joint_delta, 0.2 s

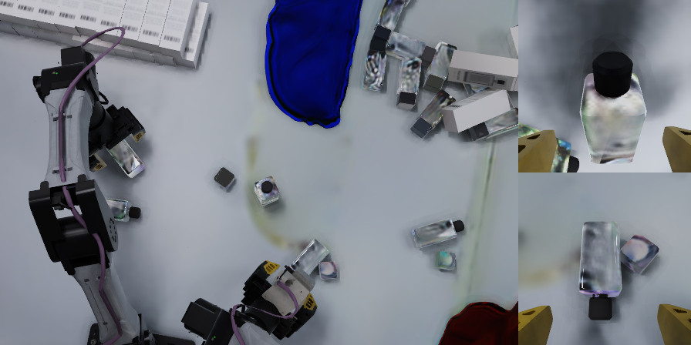R joints 74 97 51 -62 45 113, 168 -44 64, 63 -40 -67, -53 -85 1, 71. L joints 21 131 108 -82 7 -28, 363 324 47, -19 -20 -96, 76 -65 -1, 71. Camera 146 10 1259, 18 3 -98, 17 -98 0

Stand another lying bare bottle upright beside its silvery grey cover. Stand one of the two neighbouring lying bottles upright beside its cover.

R472506481553506464501 L496491447560498501501
